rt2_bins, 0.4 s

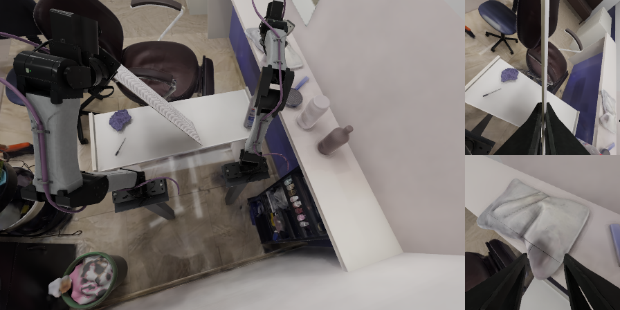R 451 -452 271, 46 -53 -71, -81 -58 -10, 48. L 238 187 432, 75 3 -66, 44 -76 47, 4. Camera -255 7 888, 35 -20 -91, -25 -96 12

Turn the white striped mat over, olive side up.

0 117 91 117 133 121 81 116 122 131 152 165 112 99 255
